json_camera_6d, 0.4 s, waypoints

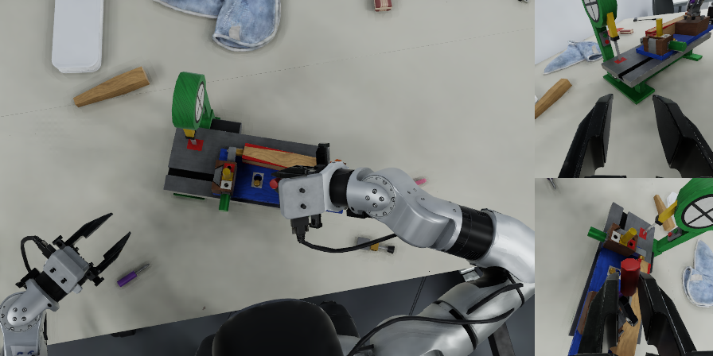R 17 4 782, -75 -8 66, -7 -98 -19, 13. L -228 76 825, 68 -66 32, 69 72 5, 34. Camera 926, 0 -26 -97
{"right": {"position": [0.017, 0.004, 0.782], "rotation": [-0.657, 0.190, -0.729, -0.068, -0.979, -0.194], "gripper": 0.013}, "left": {"position": [-0.228, 0.076, 0.825], "rotation": [0.261, -0.184, -0.948, 0.687, 0.725, 0.049], "gripper": 0.034}}

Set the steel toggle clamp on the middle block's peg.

{"right": {"position": [0.017, 0.007, 0.790], "rotation": [-0.656, 0.191, -0.730, -0.069, -0.979, -0.194], "gripper": 0.000}, "left": {"position": [-0.229, 0.075, 0.825], "rotation": [0.265, -0.189, -0.945, 0.676, 0.736, 0.042], "gripper": 0.035}}
